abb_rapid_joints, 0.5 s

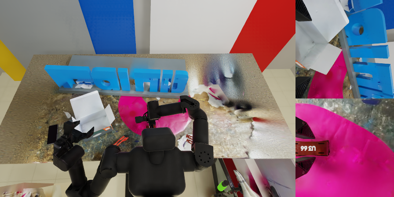R joints -92 -12 108 -102 -65 70 18, 352 2 24, -1 0 -100, 99 12 -1, 38. L joints 25 26 75 -153 8 73 -86, 272 439 305, 76 -30 -57, -39 -92 -4, 103. Camera -130 48 1326, 51 -1 -86, -1 -100 1
T_ROB_R: MoveAbsJ [-91.8,-12.3,108.1,-102.0,-64.6,70.3,17.6], vmax, fine, tool0;
T_ROB_R: g_MoveTo 37.9;
T_ROB_L: MoveAbsJ [25.2,25.6,75.2,-152.7,8.5,73.3,-85.6], vmax, fine, tool0;
T_ROB_L: g_MoveTo 103.0;

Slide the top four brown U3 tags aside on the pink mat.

T_ROB_R: MoveAbsJ [-91.6,-12.2,108.4,-101.7,-64.4,69.9,17.6], vmax, fine, tool0;
T_ROB_R: g_MoveTo 39.4;
